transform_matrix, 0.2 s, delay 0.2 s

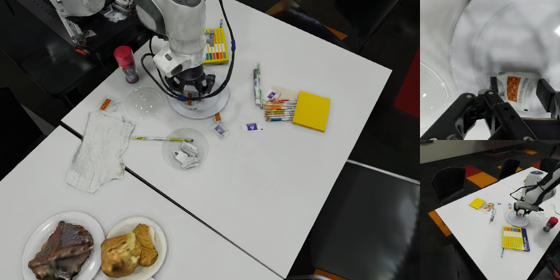R 521 -23 21, -1 -1 -100, 82 57 -2, 50. Camera 900 -372 716, -30 35 -89, 75 66 0
matrix: -0.574 0.819 -0.012 0.521 0.819 0.574 -0.010 -0.023 -0.001 -0.016 -1.000 0.021; gripper: 0.050

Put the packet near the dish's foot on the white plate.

matrix: -0.595 0.803 -0.002 0.522 0.803 0.595 -0.004 -0.021 -0.002 -0.005 -1.000 0.022; gripper: 0.063
